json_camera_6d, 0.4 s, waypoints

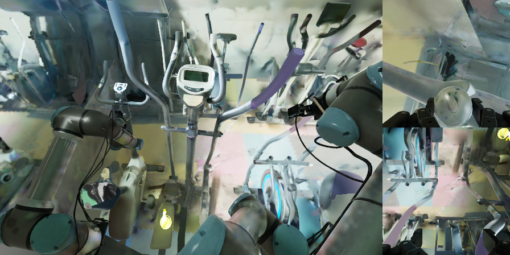R 403 -38 660, 2 20 98, -100 -3 2, 87. L -527 -78 1408, -17 -26 95, -26 -92 -30, 58. Camera 1912, 2 -64 -77
{"right": {"position": [0.403, -0.038, 0.660], "rotation": [-0.033, 0.979, -0.202, -0.999, -0.029, 0.021], "gripper": 0.087}, "left": {"position": [-0.527, -0.078, 1.408], "rotation": [-0.949, 0.301, -0.090, -0.263, -0.918, -0.298], "gripper": 0.058}}

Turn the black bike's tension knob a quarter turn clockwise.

{"right": {"position": [0.403, -0.038, 0.660], "rotation": [-0.033, 0.979, -0.202, -0.999, -0.029, 0.021], "gripper": 0.087}, "left": {"position": [-0.528, -0.078, 1.408], "rotation": [-0.981, 0.134, -0.139, -0.091, -0.955, -0.281], "gripper": 0.054}}
